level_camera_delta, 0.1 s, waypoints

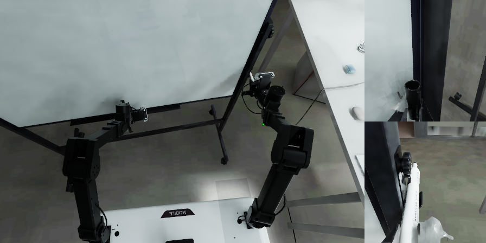R 333 751 584, -17 24 96, 98 1 18, 15. L -301 896 492, -13 71 69, 12 70 -70, 13. Camera 865, -1 90 44, 100 2 0

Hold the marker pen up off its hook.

R500491500502501500485 L500497497500499499487
